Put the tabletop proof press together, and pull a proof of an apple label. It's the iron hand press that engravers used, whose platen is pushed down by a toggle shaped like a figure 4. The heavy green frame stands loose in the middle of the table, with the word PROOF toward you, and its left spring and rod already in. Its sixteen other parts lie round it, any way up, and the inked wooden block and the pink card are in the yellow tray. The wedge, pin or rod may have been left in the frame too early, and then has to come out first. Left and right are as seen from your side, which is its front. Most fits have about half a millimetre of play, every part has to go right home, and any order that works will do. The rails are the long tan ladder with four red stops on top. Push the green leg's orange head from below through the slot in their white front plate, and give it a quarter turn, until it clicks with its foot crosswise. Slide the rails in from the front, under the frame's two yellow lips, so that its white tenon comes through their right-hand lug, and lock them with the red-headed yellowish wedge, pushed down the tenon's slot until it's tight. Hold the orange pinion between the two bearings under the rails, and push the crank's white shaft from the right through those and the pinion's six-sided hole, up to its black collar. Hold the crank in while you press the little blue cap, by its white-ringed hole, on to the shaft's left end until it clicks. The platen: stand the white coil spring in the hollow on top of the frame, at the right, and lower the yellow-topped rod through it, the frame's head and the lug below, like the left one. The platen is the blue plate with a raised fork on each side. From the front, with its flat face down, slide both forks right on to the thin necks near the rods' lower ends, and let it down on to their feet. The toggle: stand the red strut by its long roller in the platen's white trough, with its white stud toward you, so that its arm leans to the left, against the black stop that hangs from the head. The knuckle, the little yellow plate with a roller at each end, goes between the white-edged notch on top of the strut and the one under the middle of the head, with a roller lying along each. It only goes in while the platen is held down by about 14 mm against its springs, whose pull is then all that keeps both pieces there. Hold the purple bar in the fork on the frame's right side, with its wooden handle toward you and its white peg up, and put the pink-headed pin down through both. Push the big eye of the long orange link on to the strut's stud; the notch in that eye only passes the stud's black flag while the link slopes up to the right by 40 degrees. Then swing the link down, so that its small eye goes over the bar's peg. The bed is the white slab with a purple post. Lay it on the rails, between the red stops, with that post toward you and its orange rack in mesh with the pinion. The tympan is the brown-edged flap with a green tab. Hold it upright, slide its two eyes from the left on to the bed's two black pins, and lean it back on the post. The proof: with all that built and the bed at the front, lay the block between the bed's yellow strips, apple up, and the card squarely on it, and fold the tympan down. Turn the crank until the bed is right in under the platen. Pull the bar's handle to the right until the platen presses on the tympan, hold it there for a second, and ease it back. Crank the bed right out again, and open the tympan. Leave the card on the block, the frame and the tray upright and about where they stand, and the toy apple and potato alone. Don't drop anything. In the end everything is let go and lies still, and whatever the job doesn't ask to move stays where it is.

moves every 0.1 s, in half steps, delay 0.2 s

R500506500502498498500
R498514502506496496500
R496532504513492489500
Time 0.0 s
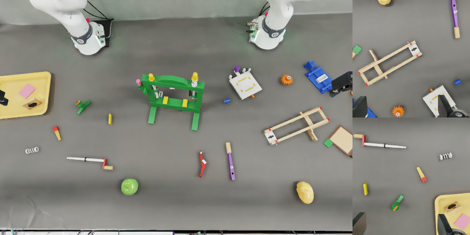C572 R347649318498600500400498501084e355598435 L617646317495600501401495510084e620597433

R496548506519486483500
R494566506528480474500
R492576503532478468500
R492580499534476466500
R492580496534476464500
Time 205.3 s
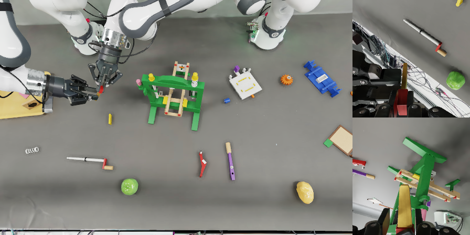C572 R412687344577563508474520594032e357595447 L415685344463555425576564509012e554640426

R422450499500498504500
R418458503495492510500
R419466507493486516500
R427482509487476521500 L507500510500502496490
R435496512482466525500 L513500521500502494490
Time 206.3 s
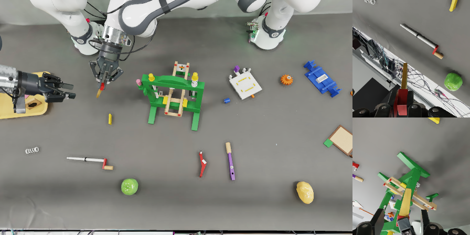C572 R393678343567573514454526585052e356595448 L416686350463557426579561507012e555637427

R460520501487468521500 L583512577508510476490
R460518501485468521500 L595522578510510473490
R458518501485468521500 L606532573512510471490
R458518501485468523500 L610536567512510469490
R458518501485468523500 L615542557514512469490
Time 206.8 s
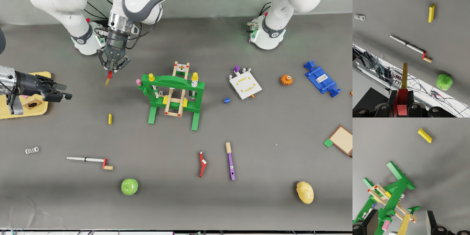C572 R387680343556581517438528573060e356595447 L424687363466562429586550503012e561626431

R458516499485468523500 L615546551514512467490
R458516497483468523500 L617550545514512467490
R458516495483468523500 L618554538512512467490
R458516497482468525500 L616556529512512467490
R458514497482470525500 L615556525512512469490
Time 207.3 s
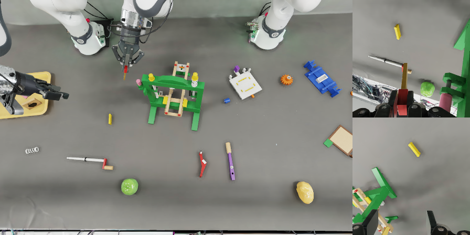C572 R381683343544588519423526558060e356595447 L438694373474572435595532497012e569616434

R458512499480468525500 L612558511512510469490
R458510501481468523500 L608560501512510471490
R458508505481468523500 L605560493512508473490
R455510507478468525500 L597564482512508475490
R455510511478468525500 L586560477511508479490
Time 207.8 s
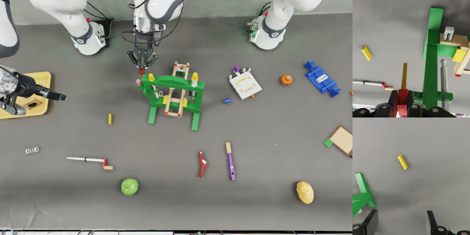C572 R374685342530594517411521541060e357595447 L453705375484579441599512489012e574612434

R459512515481470523500 L573554479511506483490
R469510518485478517500 L555538487509504491490
R467510518485476517500 L540534495508502495490
R465510516485476519500 L530534498508502497490
R465510516485476519500 L526534498508502497490
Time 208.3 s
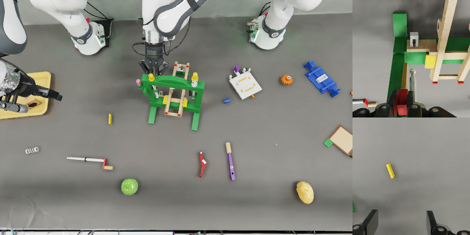C572 R369687341518598512404515526059e357595450 L465715370493582443599499485012e576611431

R469508516485478519500 L524534494508502499490
R475506516487482515500 L520530493508502501490
R475506516487482515500 L516528495508502503490
R473506516487480515500 L512526497506500502490
R469506516487478517500 L512526497
